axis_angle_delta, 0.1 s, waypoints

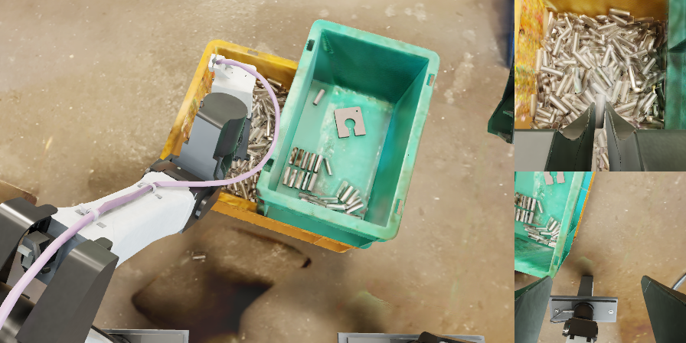R 275 -273 511, 46 2 -89, 2 -100 -1, 87. L 382 53 224, 78 -20 -60, -24 -97 2, 10. Camera 104 8 907, 27 1 -96, 2 -100 -1

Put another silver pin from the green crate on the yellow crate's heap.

right position: 0.0 0.0 0.0
left position: 0.0 0.6 -2.8; rotation: 0.41 0.79 0.46 1.4; gripper: 0.0
